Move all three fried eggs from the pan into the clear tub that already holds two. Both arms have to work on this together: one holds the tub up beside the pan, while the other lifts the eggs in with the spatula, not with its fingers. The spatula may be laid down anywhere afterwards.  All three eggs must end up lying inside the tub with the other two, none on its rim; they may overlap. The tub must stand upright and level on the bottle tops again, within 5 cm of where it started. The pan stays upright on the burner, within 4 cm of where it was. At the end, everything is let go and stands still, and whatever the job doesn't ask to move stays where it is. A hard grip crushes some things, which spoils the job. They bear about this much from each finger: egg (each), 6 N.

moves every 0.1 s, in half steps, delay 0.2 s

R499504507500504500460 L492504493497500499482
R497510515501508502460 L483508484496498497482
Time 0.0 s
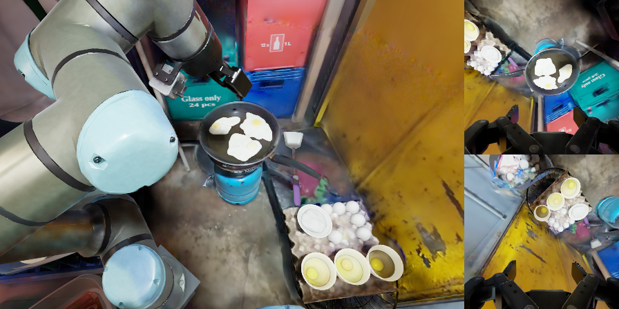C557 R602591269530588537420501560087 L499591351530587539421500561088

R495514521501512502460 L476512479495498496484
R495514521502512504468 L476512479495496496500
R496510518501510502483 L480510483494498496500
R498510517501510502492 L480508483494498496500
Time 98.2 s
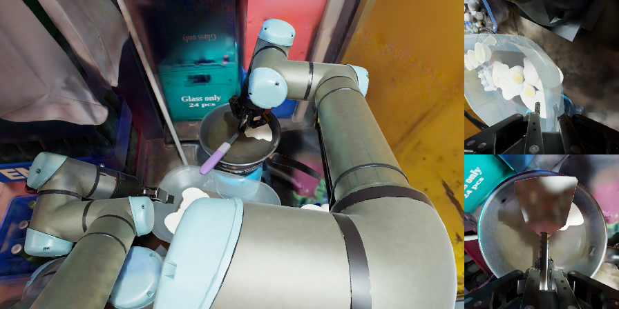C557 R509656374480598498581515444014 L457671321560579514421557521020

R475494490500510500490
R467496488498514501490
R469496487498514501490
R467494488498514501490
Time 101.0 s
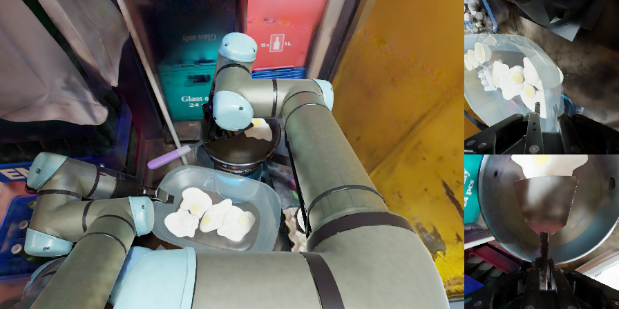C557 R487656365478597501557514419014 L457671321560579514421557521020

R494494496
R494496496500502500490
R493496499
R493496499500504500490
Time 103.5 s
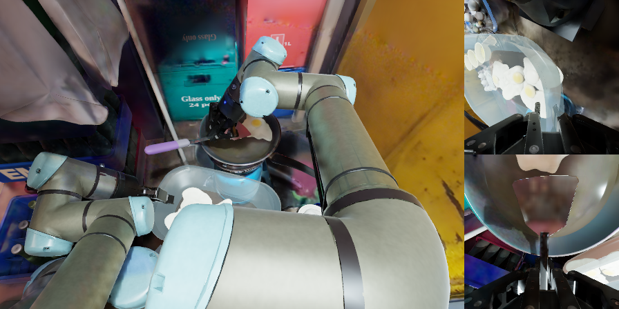C557 R486656366451586487549516414014 L457671321560579514421557521020

R503518505490500516490
R503526501496500506490
R501526502
R511524508503500496490
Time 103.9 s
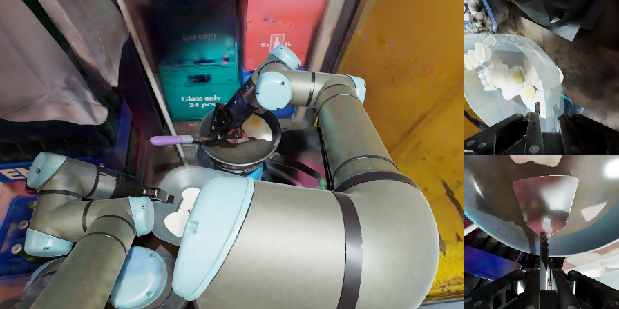C557 R486659367439577481547515413014 L457671321560579514421557521020

R518520513504502494490
R523516518505502493490
R524514517504502491490
R524516517504502491490
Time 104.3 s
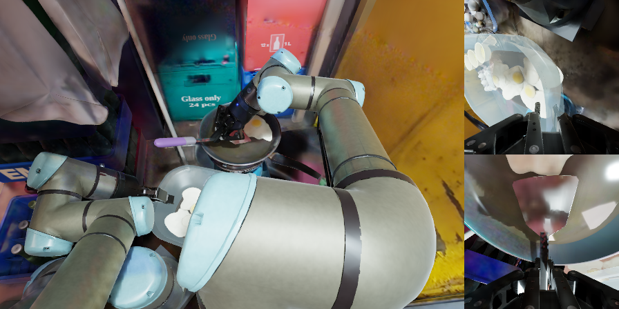C557 R488662369441579482547516413014 L457671321560579514421557521020

R525514518504502491490
R526514520507502492490
R526516520507502492490
R525516518506502490490
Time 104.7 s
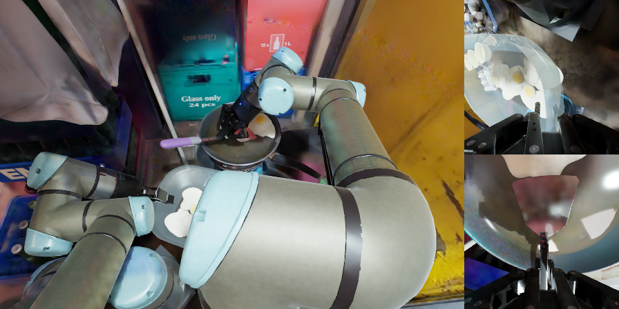C557 R493664372445582486547516413014 L457671321560579514421557521020

R525514518504502491490
R525516518504502491490
R526514520505502493490
R525504518504502494490
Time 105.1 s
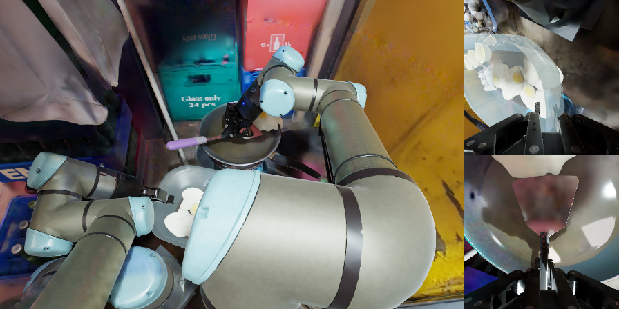C557 R497666375450586489547517414014 L457671321560579514421557521020

R526496516
R524488517
R523488515
R523484515502500499490
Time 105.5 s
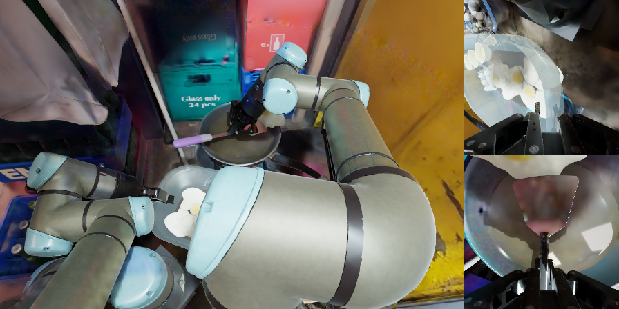C557 R501666379453588492547517414014 L457671321560579514421557521020

R519488511
R512498505504500494490
R504506503506500490490
R502510499509500486490
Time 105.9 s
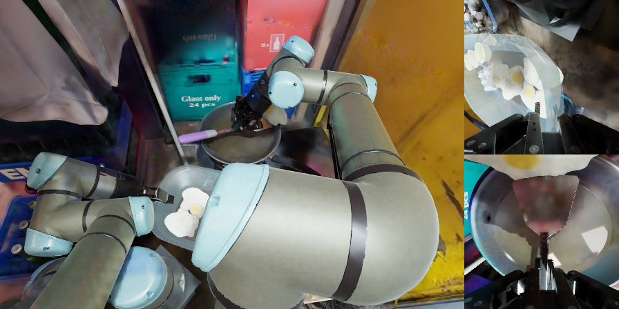C557 R505664381453588493547518414014 L457671321560579514421557521020

R500508500511500486490
R500502500511500483490
R499500498511500481490
R496488497512500480490
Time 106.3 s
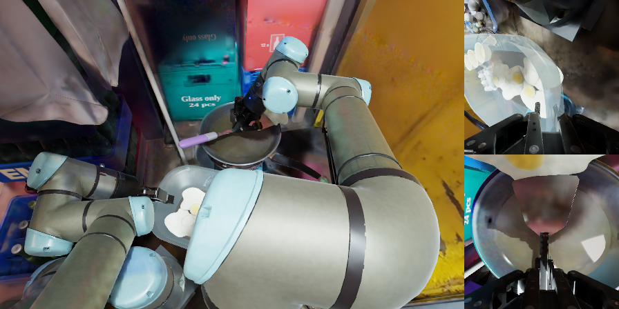C557 R505665381461592497549518415014 L457671321560579514421557521020

R495480496513500482490
R493470495510500488490
R493468495504500494490
R493468495
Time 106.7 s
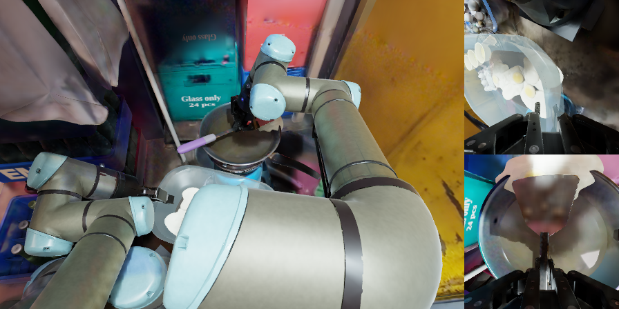C557 R505663381472596505551519416014 L457671321560579514421557521020

R494466496
R496472497
R497482499
R499494498
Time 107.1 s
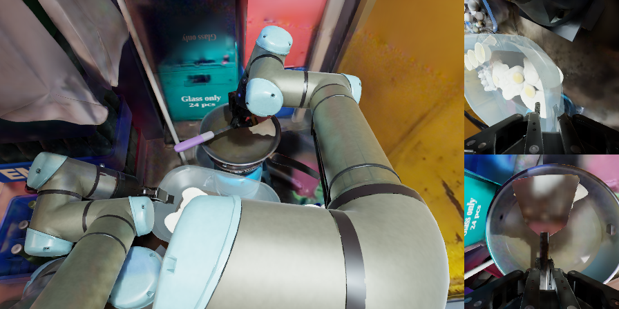C557 R504657380474596505552519416014 L457671321560579514421557521020

hold
hold
hold
hold
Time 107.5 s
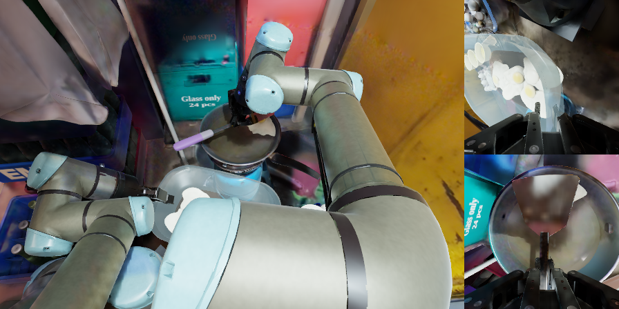C557 R504656380474596505552519416014 L457671321560579514421557521020

R498496501498492501490
R496490502497484504490
R494484505494474505490
R493484504491468509490
R496482505488464508490
R496482505488462511490
